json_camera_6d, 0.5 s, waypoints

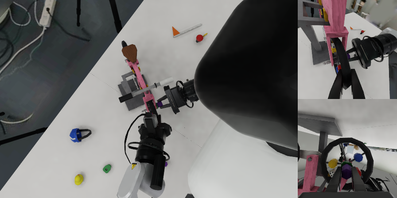R 54 19 817, -90 38 22, 39 92 -2, 22. L 32 78 755, 16 -77 61, 94 -7 -33, 16. Camera 928, 0 -16 -99
{"right": {"position": [0.054, 0.019, 0.817], "rotation": [0.207, -0.070, 0.976, 0.390, 0.921, -0.017], "gripper": 0.022}, "left": {"position": [0.032, 0.078, 0.755], "rotation": [-0.297, -0.631, -0.716, 0.941, -0.066, -0.332], "gripper": 0.016}}

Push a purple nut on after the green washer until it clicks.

{"right": {"position": [0.051, 0.021, 0.815], "rotation": [0.206, -0.069, 0.976, 0.390, 0.921, -0.017], "gripper": 0.032}, "left": {"position": [0.033, 0.078, 0.754], "rotation": [-0.298, -0.631, -0.717, 0.940, -0.064, -0.335], "gripper": 0.000}}
